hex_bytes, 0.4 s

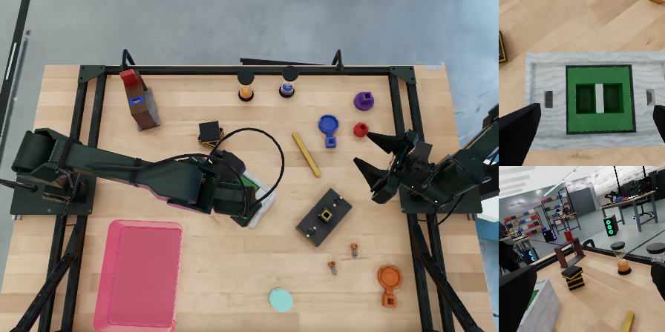R 251 727 275, -84 -4 53, 50 28 82, 80. L -46 787 204, 30 89 33, 77 -3 -63, 80. Camera 932, -1 95 31, 100 1 0

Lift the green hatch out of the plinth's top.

80080080080080080000077387B8B38C2743821000
